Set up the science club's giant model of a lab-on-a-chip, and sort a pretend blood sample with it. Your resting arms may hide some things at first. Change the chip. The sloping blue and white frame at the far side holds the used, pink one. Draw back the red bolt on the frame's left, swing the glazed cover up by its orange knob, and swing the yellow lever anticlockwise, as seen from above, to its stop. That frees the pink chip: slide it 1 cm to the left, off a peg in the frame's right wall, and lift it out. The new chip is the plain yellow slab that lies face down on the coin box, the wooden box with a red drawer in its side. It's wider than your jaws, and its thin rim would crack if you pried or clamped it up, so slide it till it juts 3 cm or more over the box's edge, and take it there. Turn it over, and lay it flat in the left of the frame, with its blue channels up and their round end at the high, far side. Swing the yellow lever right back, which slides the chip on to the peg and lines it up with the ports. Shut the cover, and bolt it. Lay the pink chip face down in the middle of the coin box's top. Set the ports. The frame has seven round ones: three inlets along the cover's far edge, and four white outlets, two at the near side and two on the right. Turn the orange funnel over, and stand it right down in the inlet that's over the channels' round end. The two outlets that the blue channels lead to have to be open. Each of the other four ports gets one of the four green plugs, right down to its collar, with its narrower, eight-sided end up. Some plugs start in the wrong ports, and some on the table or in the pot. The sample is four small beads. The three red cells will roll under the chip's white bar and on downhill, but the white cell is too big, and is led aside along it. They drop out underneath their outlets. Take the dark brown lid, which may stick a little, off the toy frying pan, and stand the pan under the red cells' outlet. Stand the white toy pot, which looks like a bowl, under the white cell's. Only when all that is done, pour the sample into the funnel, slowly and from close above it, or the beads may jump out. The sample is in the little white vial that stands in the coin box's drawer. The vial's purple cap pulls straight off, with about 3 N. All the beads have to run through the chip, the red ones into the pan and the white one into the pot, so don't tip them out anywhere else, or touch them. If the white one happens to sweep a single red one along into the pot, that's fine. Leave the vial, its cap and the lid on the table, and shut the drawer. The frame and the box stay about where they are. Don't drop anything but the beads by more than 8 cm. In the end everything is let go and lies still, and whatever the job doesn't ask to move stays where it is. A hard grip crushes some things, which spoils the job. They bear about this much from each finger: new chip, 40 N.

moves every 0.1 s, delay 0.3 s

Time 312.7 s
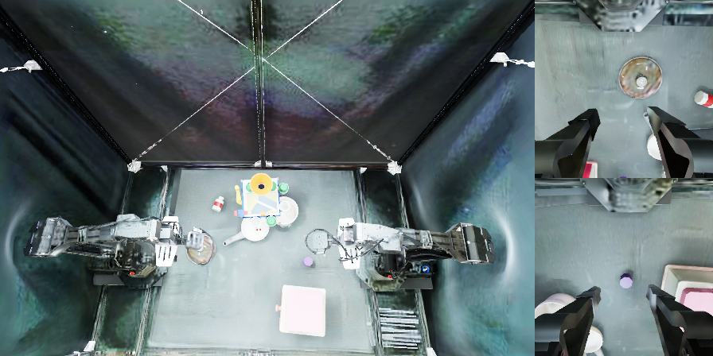C566 R558756295500600500498500400048 L418755297499600498501502600049

L502502501
L502502501
L502502501
L502502501
L502502501
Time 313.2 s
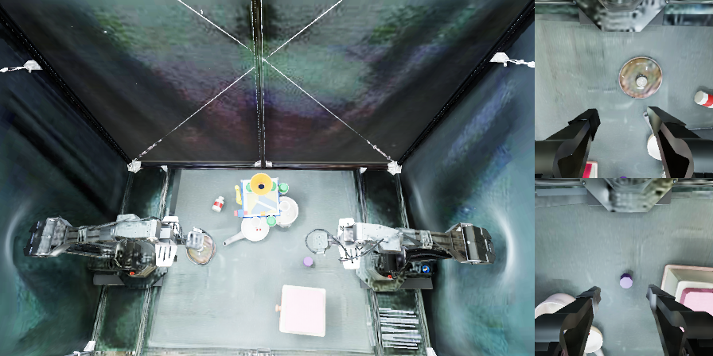C566 R558756295500600500498500400048 L418755297499600498501502600049

L502502501
L502502501
L502502501
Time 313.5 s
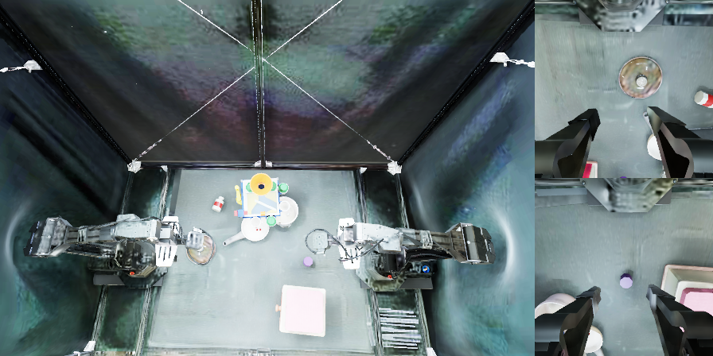C566 R558756295500600500498500400048 L418755297499600498501502600049

done
